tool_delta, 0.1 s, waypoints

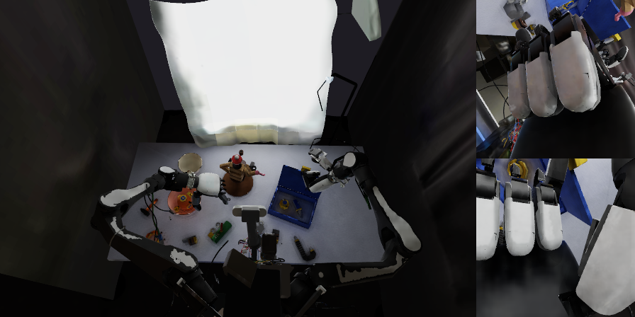R 283 985 578, 0 57 82, 43 -75 51, 46, tips 33 109 76, 35 38 82, 22 77 10, 38 76 -3, 52 74 -17. L -126 1079 454, 17 77 -62, 98 -6 20, 94, tips 26 -128 76, 27 -8 81, 21 -71 12, 36 -70 -1, 51 -70 -13. Camera 1200, -1 85 53, 100 2 0

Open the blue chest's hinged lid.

R501501502500500501496t500500500i500500500 L500500500
